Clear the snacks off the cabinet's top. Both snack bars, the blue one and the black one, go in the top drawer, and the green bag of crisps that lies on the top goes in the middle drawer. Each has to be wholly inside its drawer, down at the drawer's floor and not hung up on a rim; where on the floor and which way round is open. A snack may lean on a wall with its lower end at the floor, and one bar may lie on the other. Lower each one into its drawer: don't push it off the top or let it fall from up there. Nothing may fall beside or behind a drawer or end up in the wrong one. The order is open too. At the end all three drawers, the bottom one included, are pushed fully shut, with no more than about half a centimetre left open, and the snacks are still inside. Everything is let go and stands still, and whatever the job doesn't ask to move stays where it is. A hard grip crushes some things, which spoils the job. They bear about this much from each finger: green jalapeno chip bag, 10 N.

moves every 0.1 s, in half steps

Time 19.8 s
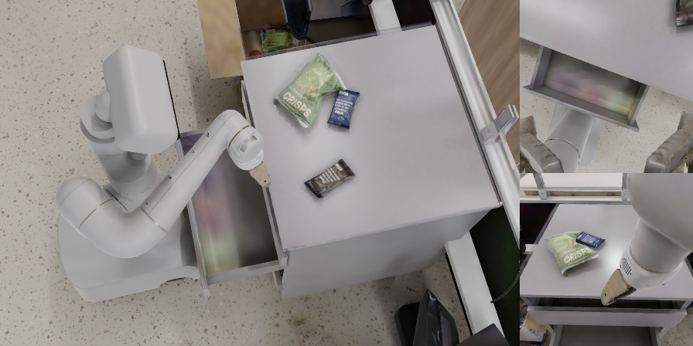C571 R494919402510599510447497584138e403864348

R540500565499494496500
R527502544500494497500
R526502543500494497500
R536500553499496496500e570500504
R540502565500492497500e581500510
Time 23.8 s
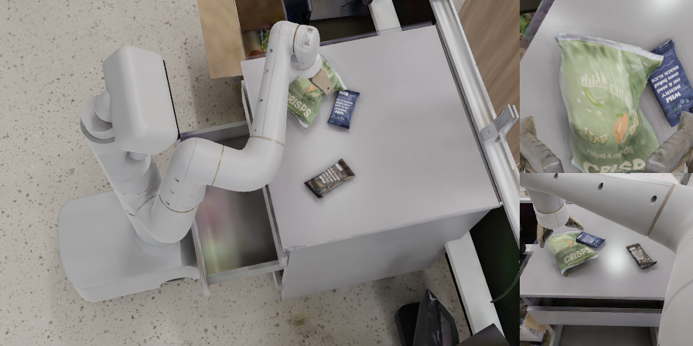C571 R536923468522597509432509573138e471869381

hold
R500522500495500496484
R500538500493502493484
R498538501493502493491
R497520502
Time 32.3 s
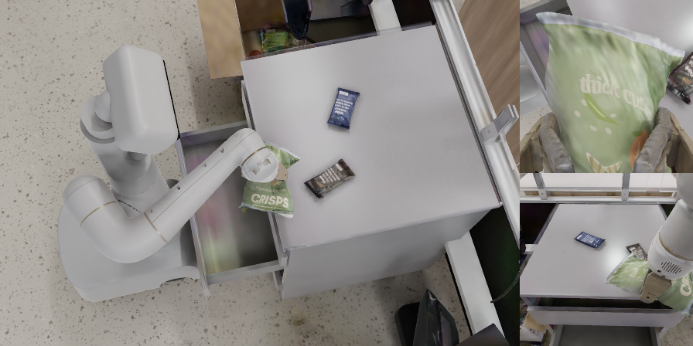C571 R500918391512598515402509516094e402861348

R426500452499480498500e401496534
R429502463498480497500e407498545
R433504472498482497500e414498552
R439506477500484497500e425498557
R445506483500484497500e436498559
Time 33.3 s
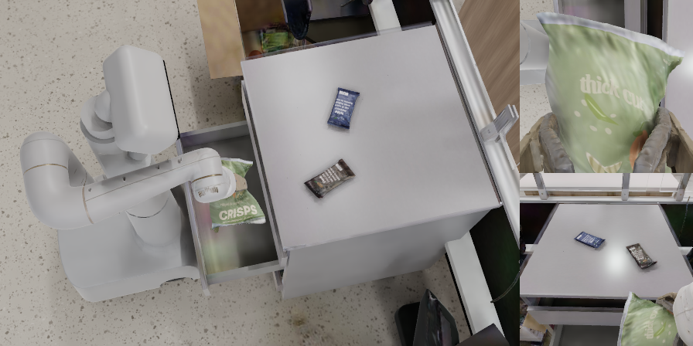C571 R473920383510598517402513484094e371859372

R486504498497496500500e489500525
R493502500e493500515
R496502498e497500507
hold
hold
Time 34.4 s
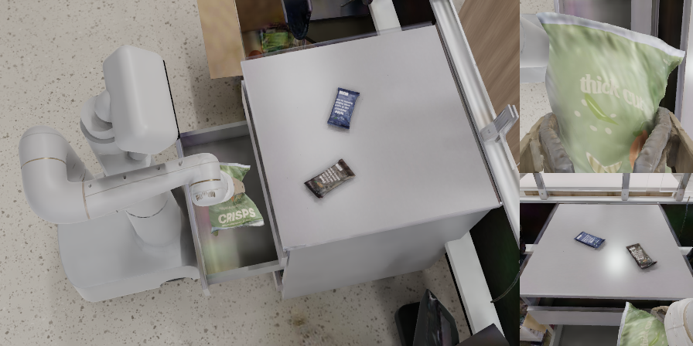C571 R472932383511598517403514482094e370859375

R497572502
R497572502
R498572501
R498572501
R498572504
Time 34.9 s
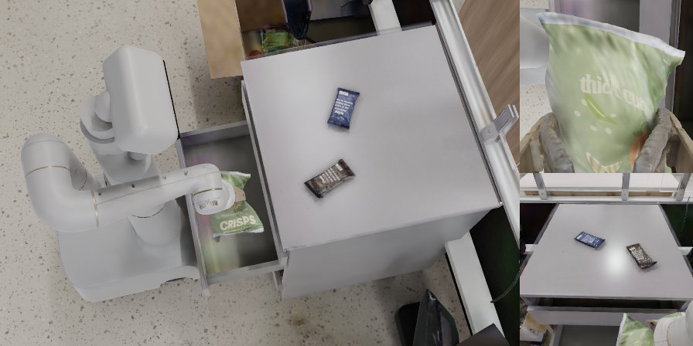C571 R472950383511598517403514482093e373860370

R496572505
R496572505
R498570504
R499572506
R497574507
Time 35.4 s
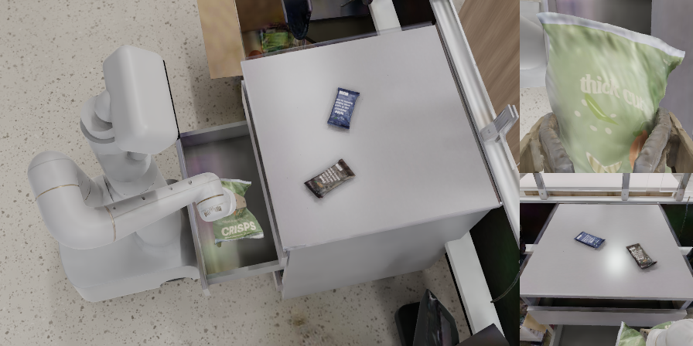C571 R472969383511598516403514482093e380862359

R497572507
R496572505501498504500
R496572505
R498572504
R498572504
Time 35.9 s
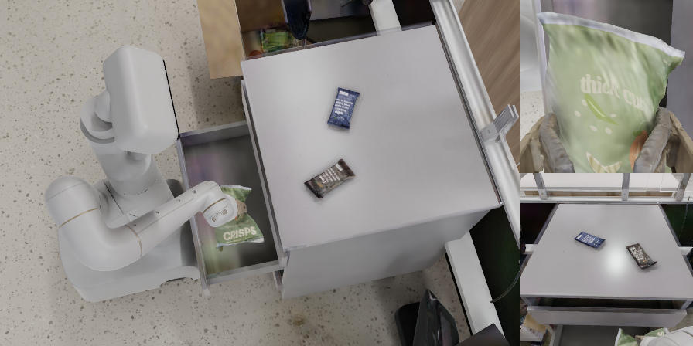C571 R473987384510598516403513482093e393866345

R496574505
R495574504
R495574504
R495574504
R495572504
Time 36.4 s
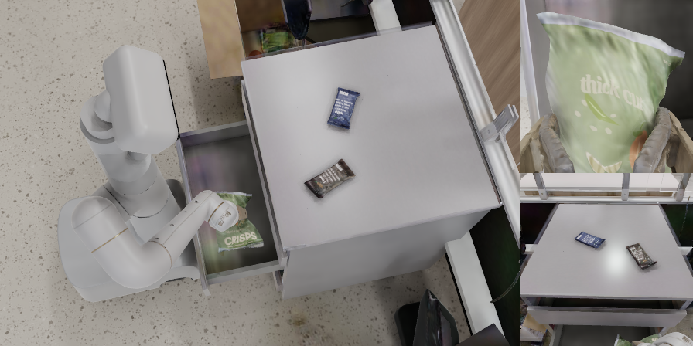C571 R473999385510598516403513482093e411872334

R495572504
R496574505
R495574506
R494574505
R494576505
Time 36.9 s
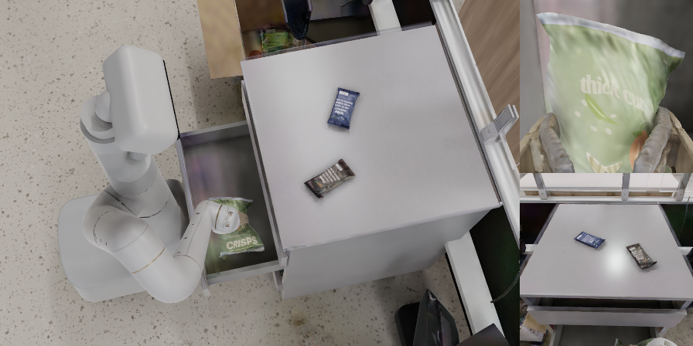C571 R474999386511598516403514482093e431883325

R492576503
R491576504
R491576504
R492568506
R494544505
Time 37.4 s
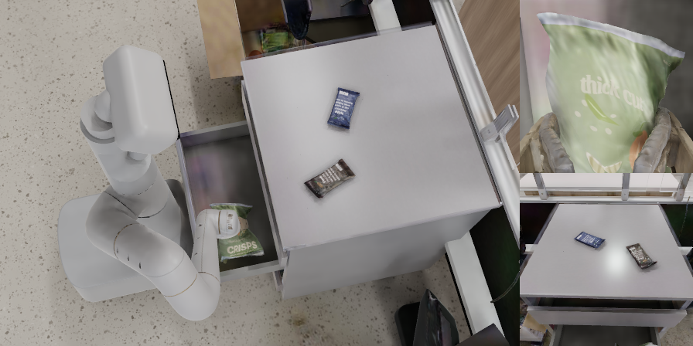C571 R473999386510598517403513481093e447902315

R495536504
R498536501
R495536504
R497528502
R497522502
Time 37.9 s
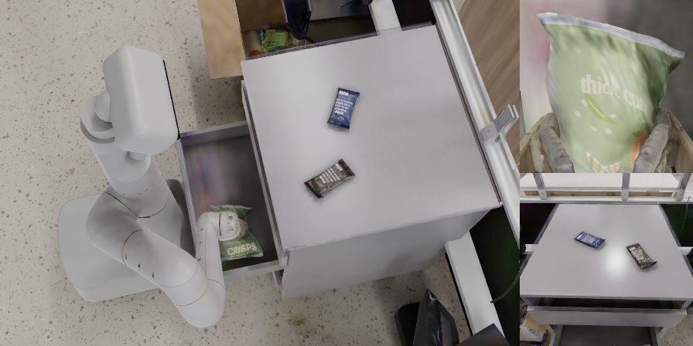C571 R473999386510598517403513481093e452911312

R498518501
R498516501
R500514500
R500514500
R497512500
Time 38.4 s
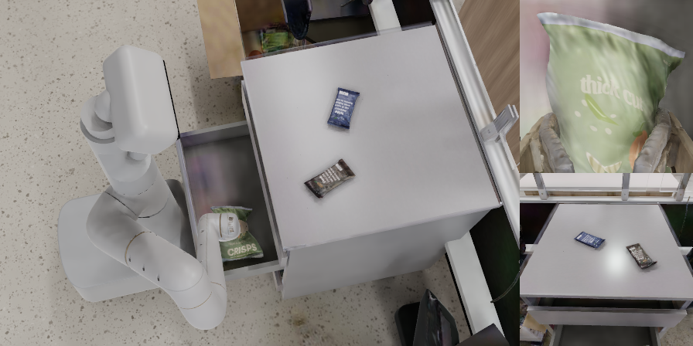C571 R473999387509598517403513481093e455916310

R497512500
R499508498
R500504500
hold
hold
hold
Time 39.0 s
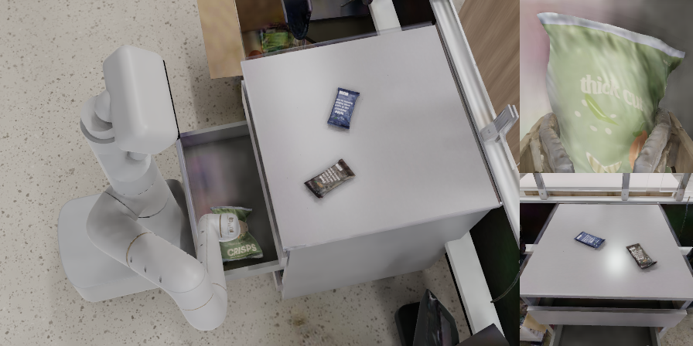C571 R472999387509598517403512481093e455917310

R499502498498500501526
R499502498498500501526
R500500500501500502516
hold
hold
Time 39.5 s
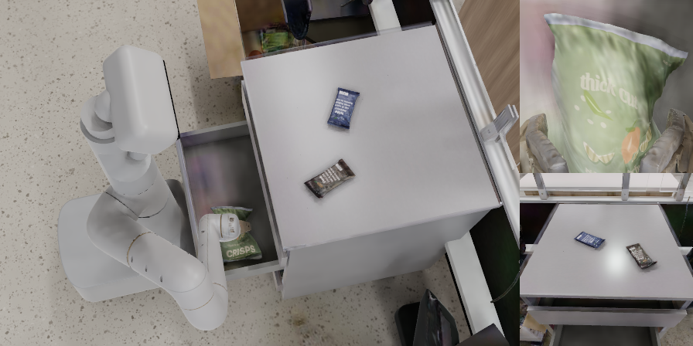C571 R472999387508598517402512481119e455916310

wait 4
R500474500
R500446500
R504432499
R503432498
R499424491
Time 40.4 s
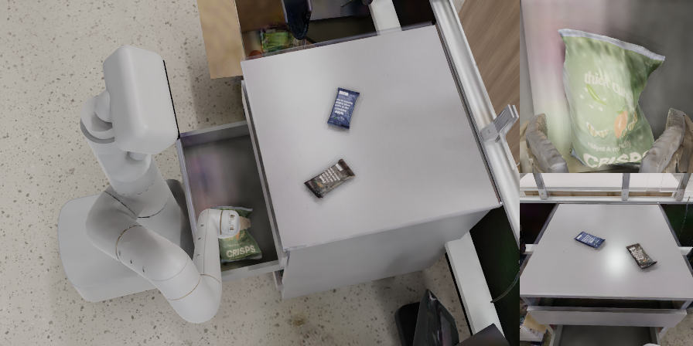C571 R472999387507598518402510481119e446902315

R495418486
R494414482
R493412480
R498448484
R503482490
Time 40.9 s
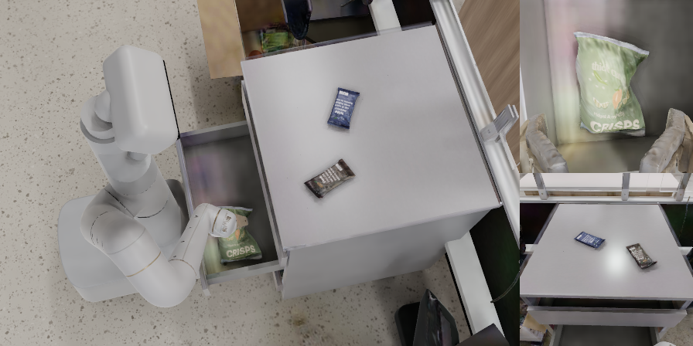C571 R470999383508598517402511481119e426882324

hold
hold
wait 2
R475500483500500503460
R451500464500500507460
R442500451500502510460
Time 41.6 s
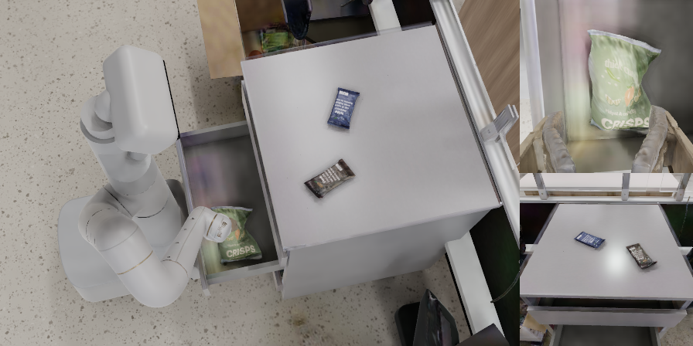C571 R464999379505598518402508480080e421881324

R464500464500502507460
R465502466499502506460
R452502461499500508460
R442500451500500510460
R463500465500502507473
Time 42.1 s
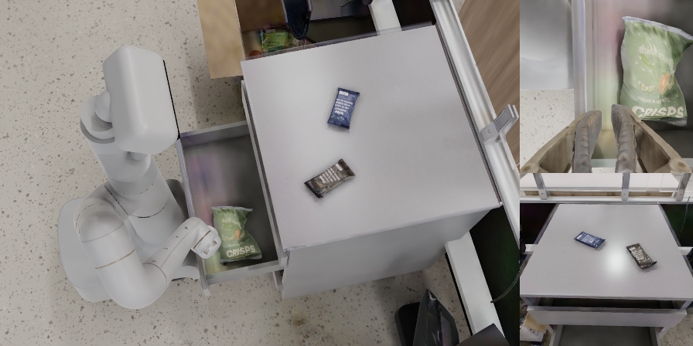C571 R453999370498598518402501480004e410878326

R461502464500504507491
R449500460500500510500
R440500452498502511500
R462500468499502506500
R464514467502502506500
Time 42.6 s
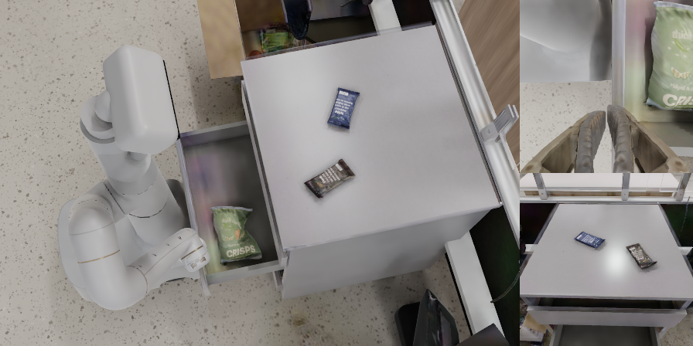C571 R442999361491598518402495479000e402877326

R455526461504500509500
R448530459505502511500
R472548478509502506500
R493566493511504502500
R500576503513502501500
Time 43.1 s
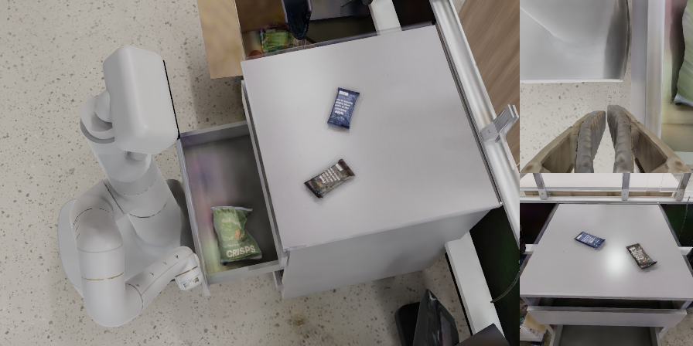C571 R435999354488596524402493479000e404885317

R500550503508502501500
R516536508508502497500
R539538509509500491500
R538528512507500490500
R541510512506500488500
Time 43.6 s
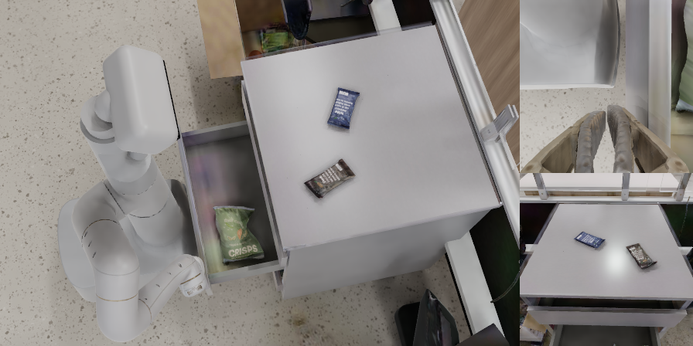C571 R440999356493595531402499479000e410895308

R551500512504500485500
R553500511504500485500
R559500514504500482500
R568500515505500479500
R572498517505502479500
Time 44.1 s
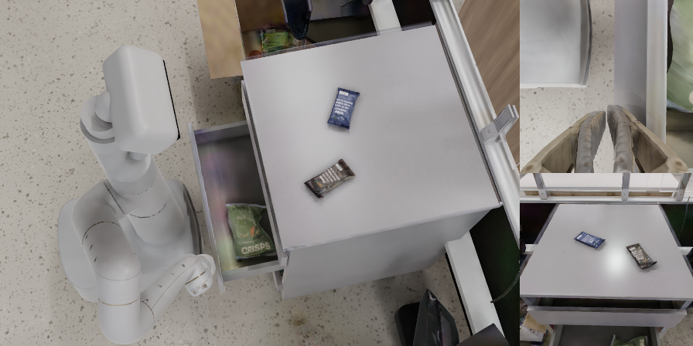C571 R453999358507594533403514479000e411898306

R570498518505502479500
R569498517505500479500
R567498518506500481500
R567498518508500480500
R569498517506500478500
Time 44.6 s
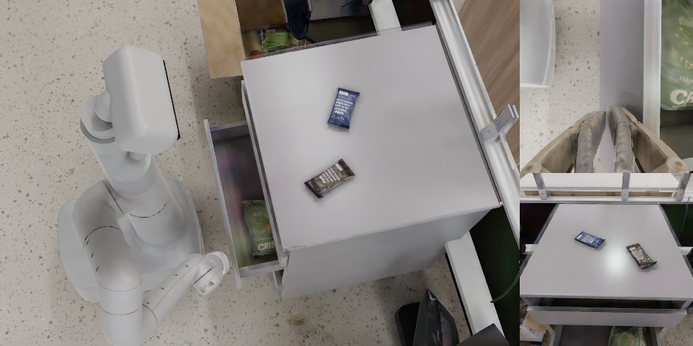C571 R469999362523590537407532480000e411905302

R569498517505502479500
R567498518506502481500
R567498518508500480500
R567498518508500480500
R567498518508502480500
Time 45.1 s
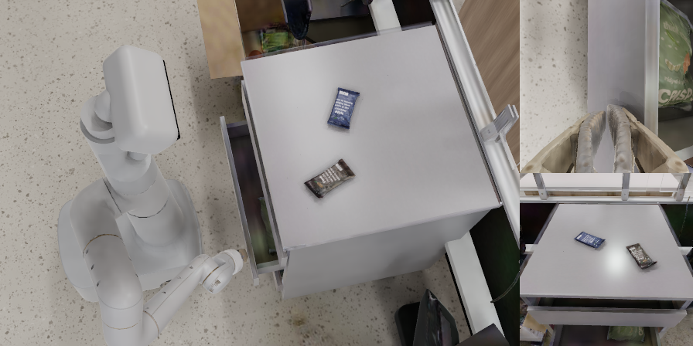C571 R485999365538583540415549481000e409917297

R567496518505502479500
R541498512503500488500
R537498513506500491500
R539500509505500489500
R541500512503500488500
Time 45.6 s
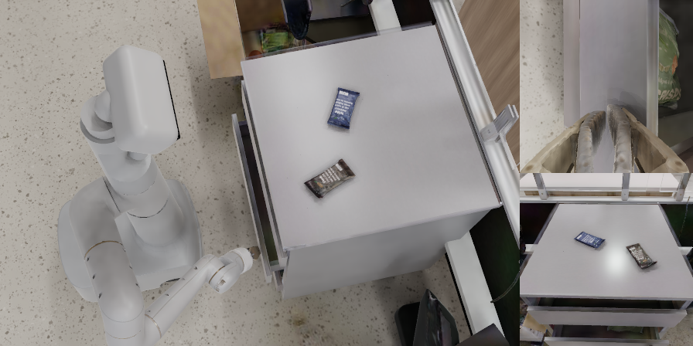C571 R496999367548577542421559482000e409928293

R529496509503500490500
R523496508504502495500
R521500505501502494500
R522500506503500493500
R521498505504500495500
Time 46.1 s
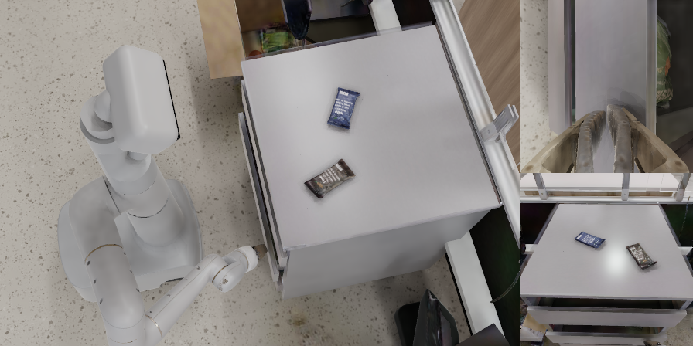C571 R501999369552574543424563484000e408935292

R517498503502500496500
R515500504501500494500
R515500504
R516498505502502496500
R515498504
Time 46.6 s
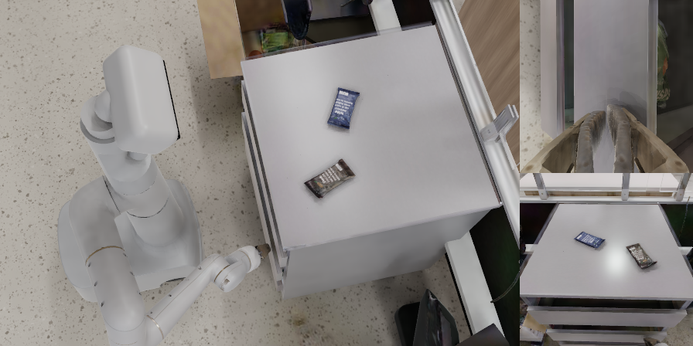C571 R504999369555572543426566484000e408938291

R510498503
R506498501
R504498502
R504498502
R504498502
R503498500
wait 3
R506498501
R511498502
R510500503
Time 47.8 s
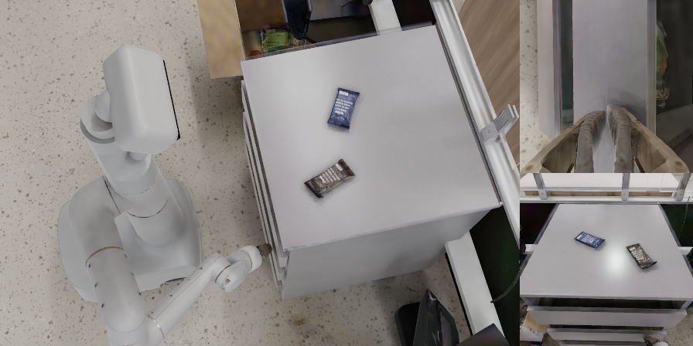C571 R505999370555571543426566485000e408938291

R500500500
R500500500
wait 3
R468470493504506502500
R435440485507510503500
R444430481514520505500
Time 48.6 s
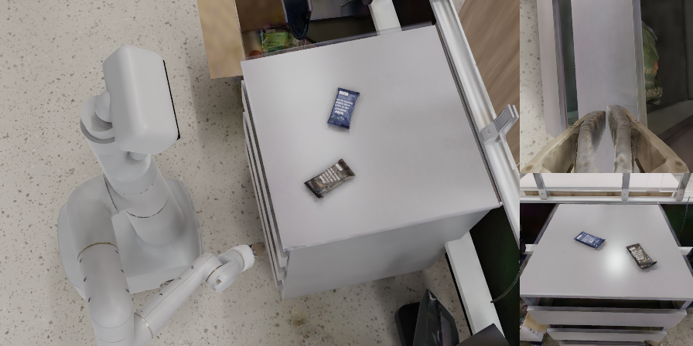C571 R498999369557569544425566493000e399933293

R473430487519528506500
R489432495520528508500
R491436494520528508500
R492436496520528508500
R490438497520528508500
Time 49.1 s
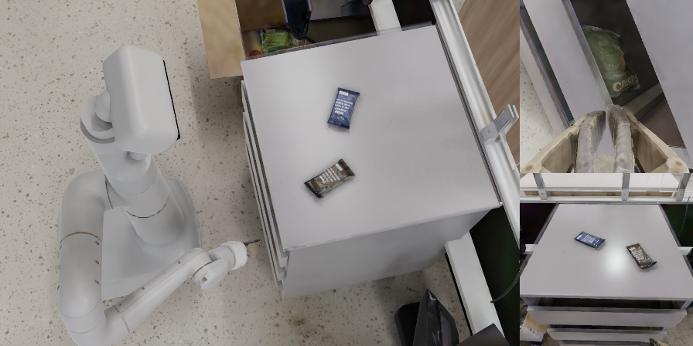C571 R497999368564564542424559527000e381928298

R493436497522528506500
R493438497522528506500
R493440497520528508500
R492438499520528508500
R492438499522528506500
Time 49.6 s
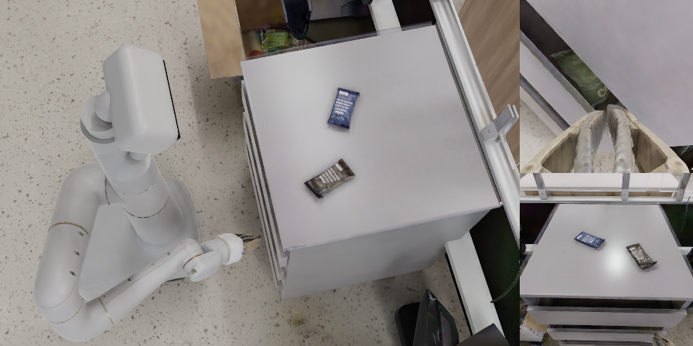C571 R497998367572559537432546558000e367926304

R493440497520530508500
R494440499520528508500
R493438500519528506500
R492440499520528508500
R494440499520528508500
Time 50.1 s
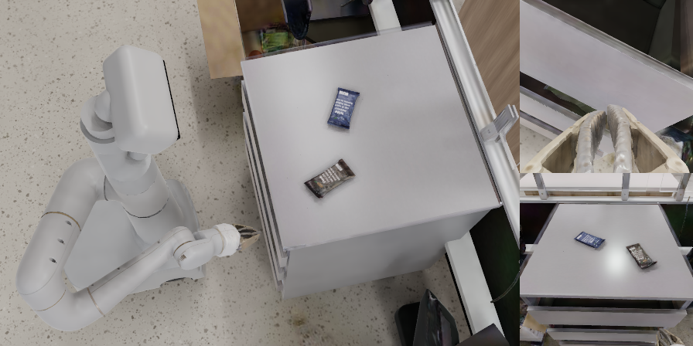C571 R497981367577557529450526582000e358923312

R496440498520528508500
R494440499520528508500
R496440498520528508500
R499440498520528508500
R526448506517524507500
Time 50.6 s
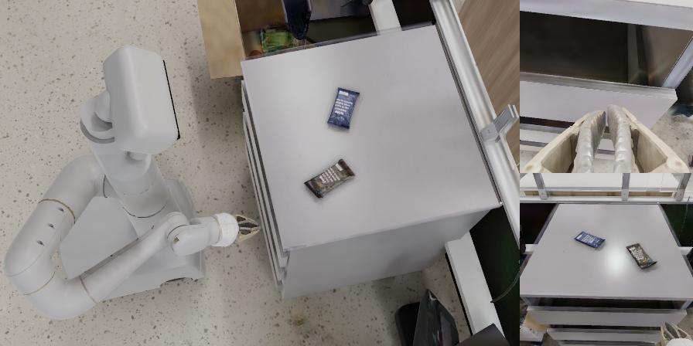C571 R498964366580556520473504596000e356914318

R554454510514522505500
R566484519505510504500
R562514517
R545526512
R536528509
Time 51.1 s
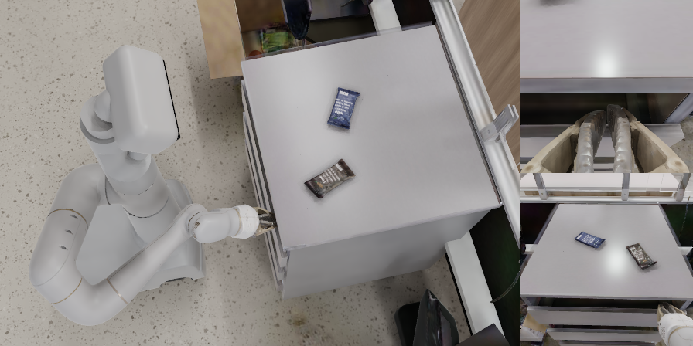C571 R512961370581556517480500598000e376907312

R531532505
R527532507
R515522504
R511520502
R512520499
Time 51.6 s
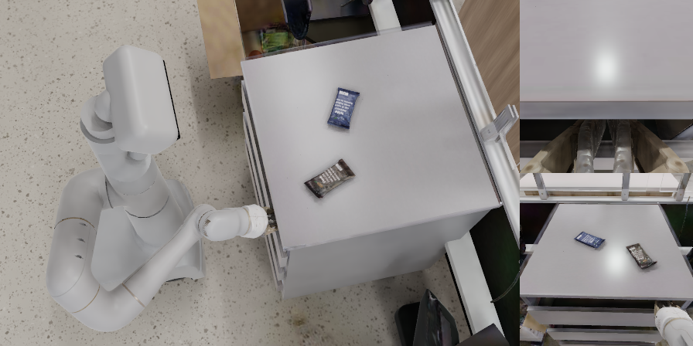C571 R518965371581556517479500598000e386910308

R511520502
R510516500
R509514499
R507512500
R507514500
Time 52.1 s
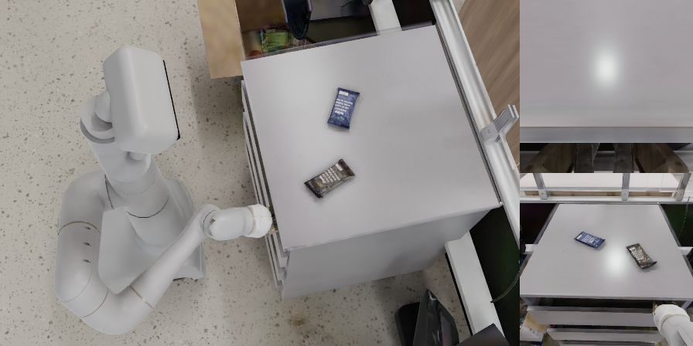C571 R521967372581556517479500598000e391911306

R506516498
R503516498
R500514497
R498510497
R496510495
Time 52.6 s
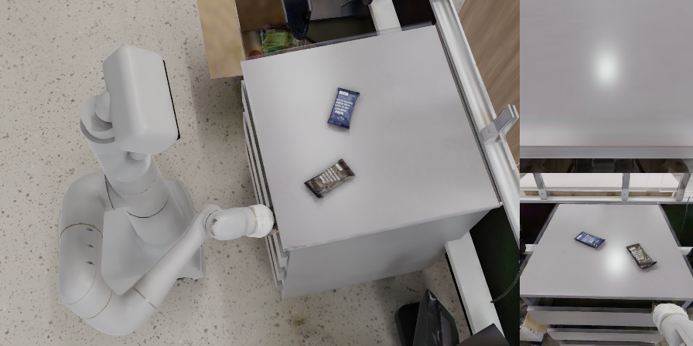C571 R522968372581556517479500598000e393912305

R496510495
R498510497
R498506497
R499504498
hold
hold
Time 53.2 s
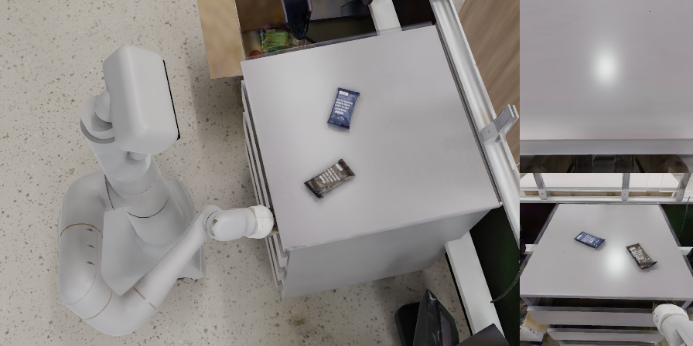C571 R522969372581557517480500598000e393913305

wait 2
R496506501
R493510500
R492512499
R492512496
R492510496500500503500
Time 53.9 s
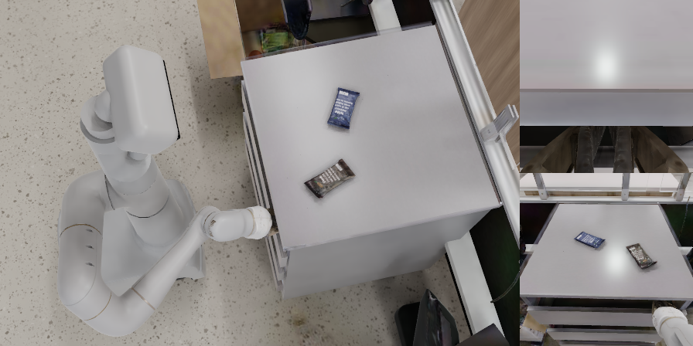C571 R520971372580557517479500598000e392913305

R489506495500500507500
R484506495497500512500
R480510492495500516500
R473514490494502522500
R466520487494502526500
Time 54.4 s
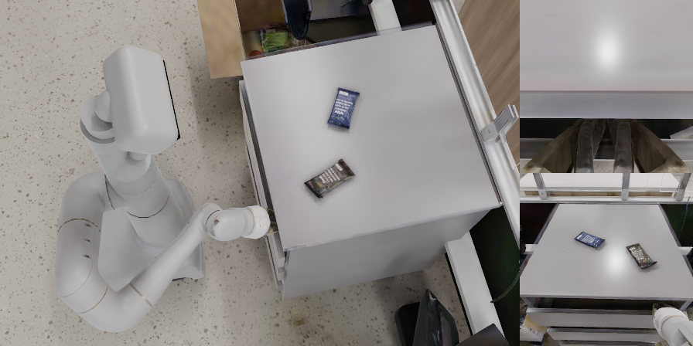C571 R516972371572567517478499598000e391907308

R447522484492502533500
R432522480490502537500
R422524477489502540500
R422522477489502540500
R424516476489502540500
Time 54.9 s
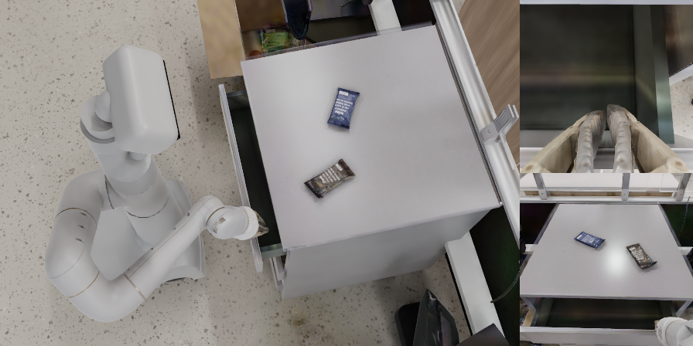C571 R500976368546588511479499598000e387897315

R428512478490500537500
R429508480491500536500
R427508481491502536500
R427508481490502537500
R427506481490500537500
